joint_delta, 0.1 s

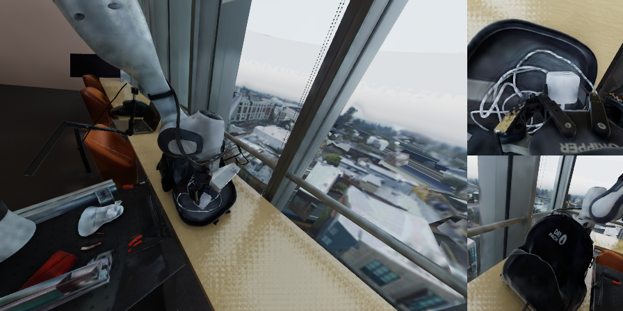R joints -2 20 -9 -134 7 155 -131, 510 -106 84, 2 1 -100, -91 -41 -2, 56. Camera 315 -433 522, 60 63 -49, 78 -58 21

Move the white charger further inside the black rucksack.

R506447507513540450550459
